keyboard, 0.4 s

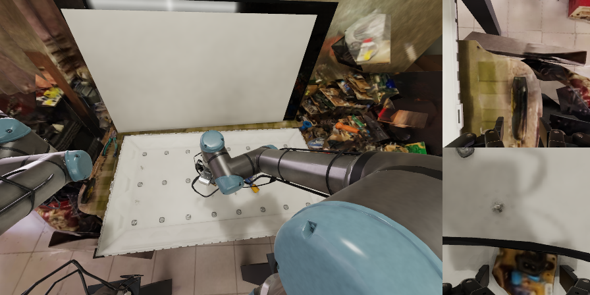R 12 739 346, 3 100 8, -93 0 36, 87. L -501 672 274, 0 100 0, -100 0 -7, 48. Camera 751, 6 82 57, 100 -7 0

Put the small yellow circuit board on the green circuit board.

R> a1 f1 x1 L> x1
